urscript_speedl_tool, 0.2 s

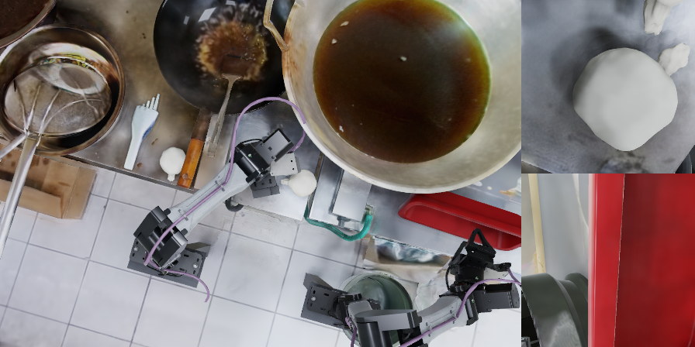R 546 1229 -20, 28 51 81, -13 86 -50, 61. L 9 1238 162, 14 99 5, 19 2 -98, 90. Camera 1384, 0 99 12, 100 0 0

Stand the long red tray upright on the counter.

speedl(in_tool([0.014, 0.011, 0.000, 0.00, 0.00, 0.10]), a=5) # right
rq_move(83) # right
speedl(in_tool([-0.003, 0.005, 0.026, -0.04, -0.04, -0.01]), a=5) # left
rq_move(0) # left
